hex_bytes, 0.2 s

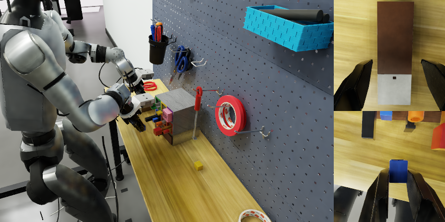R -91 542 727, 35 91 23, 55 0 -83, 18. L -98 549 946, 36 91 20, 48 0 -88, 61. Camera 605, 0 55 84, 100 0 0

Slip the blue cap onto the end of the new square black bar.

81E7717F47C67FA851F2B80080080080080080043A
